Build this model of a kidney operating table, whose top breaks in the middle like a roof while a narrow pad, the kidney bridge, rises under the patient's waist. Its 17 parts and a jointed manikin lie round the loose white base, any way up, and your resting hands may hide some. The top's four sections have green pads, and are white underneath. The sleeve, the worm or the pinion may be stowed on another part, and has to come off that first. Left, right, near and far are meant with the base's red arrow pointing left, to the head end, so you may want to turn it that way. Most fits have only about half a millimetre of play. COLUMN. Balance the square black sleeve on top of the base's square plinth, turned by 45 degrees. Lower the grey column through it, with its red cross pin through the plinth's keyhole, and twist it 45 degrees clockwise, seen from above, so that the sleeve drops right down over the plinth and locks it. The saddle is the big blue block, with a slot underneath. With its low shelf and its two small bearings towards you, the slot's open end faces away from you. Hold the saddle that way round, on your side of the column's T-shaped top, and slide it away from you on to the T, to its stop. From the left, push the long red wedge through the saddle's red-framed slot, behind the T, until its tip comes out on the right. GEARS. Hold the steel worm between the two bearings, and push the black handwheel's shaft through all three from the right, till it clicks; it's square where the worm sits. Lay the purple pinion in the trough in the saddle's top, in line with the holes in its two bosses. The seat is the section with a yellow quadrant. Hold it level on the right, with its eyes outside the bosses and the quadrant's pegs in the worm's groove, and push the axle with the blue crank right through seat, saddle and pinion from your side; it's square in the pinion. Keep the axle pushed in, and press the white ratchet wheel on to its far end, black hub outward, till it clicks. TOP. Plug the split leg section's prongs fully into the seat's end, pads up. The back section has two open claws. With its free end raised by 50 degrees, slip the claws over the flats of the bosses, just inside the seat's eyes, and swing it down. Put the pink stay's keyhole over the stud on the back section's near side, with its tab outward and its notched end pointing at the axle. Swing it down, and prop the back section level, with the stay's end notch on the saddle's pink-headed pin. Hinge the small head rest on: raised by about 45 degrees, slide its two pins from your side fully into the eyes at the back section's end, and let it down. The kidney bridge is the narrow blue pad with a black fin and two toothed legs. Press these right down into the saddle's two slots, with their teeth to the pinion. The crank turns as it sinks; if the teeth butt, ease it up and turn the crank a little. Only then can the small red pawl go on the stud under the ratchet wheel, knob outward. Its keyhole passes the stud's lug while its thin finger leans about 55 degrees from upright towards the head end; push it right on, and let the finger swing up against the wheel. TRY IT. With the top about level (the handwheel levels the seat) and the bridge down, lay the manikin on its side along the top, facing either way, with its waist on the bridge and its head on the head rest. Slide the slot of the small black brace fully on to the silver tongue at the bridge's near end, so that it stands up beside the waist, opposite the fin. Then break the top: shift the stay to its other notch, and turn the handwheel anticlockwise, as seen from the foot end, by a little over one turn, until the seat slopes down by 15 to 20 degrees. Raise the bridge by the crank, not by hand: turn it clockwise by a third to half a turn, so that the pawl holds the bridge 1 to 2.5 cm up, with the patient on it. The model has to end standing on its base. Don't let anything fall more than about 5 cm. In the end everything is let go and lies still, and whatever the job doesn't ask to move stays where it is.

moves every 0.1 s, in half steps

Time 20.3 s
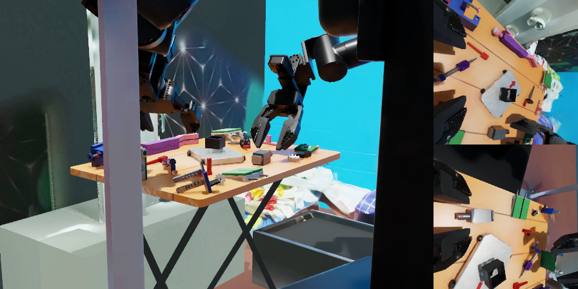C512 R531575587464571440414500552046e629494603 L475563565515571569598500478083e480489442

R489516481
R493514487
R493514489
R495512491
R496508492
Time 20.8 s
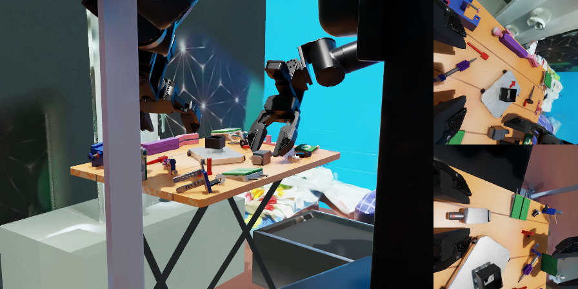C512 R529578584464571440414500551046e627496601 L475563565515571569598500478083e480489442

R497508495
R498510493
R496510492
R496510492
R498506496499500502460
